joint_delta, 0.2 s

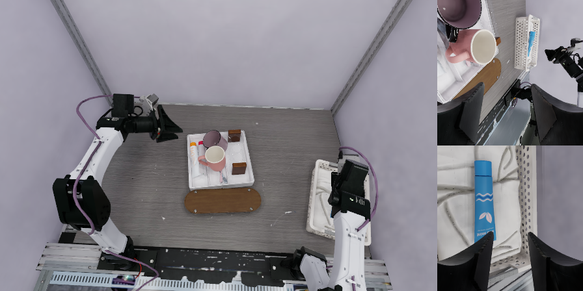R joints -20 56 50 -40 21 -20, 221 -458 177, 50 -55 -67, -27 -83 49, 37. L joints 0 100 88 -35 57 -32, 398 150 250, 37 -84 -40, -9 -46 88, 54. Camera -92 -22 942, 54 2 -84, 5 -100 0

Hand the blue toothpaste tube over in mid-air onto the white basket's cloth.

R508496532448506527501 L500500500500500500501
